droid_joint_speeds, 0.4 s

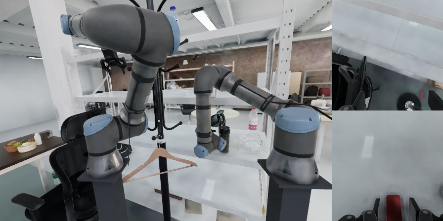R joints -38 -152 -118 18 49 64, 572 -148 20, 66 -23 -72, -33 -94 0, 44. L joints -44 -53 -111 -85 70 41, 373 429 622, 48 0 -88, 1 -100 1, 87. Camera -565 -1 588, 97 14 -21, 13 -99 -7

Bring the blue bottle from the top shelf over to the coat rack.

[0.16, 0.64, -0.44, -0.18, 0.03, -0.05, 0.50, 0.00, 0.00, 0.00, 0.00, 0.00, 0.00, 0.00]
